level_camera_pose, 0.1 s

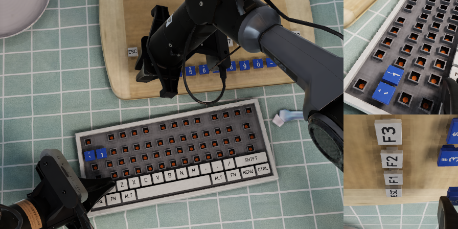R -64 813 354, -49 87 -7, 10 -2 -100, 14. L -124 841 176, 67 57 47, 57 1 -82, 0. Camera 872, -2 94 33, 100 3 0
R484703338451587493510498400014 L469710294567557547557501418000

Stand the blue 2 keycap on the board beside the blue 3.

R486706341451587493511498401000 L468712293566561545556500417000
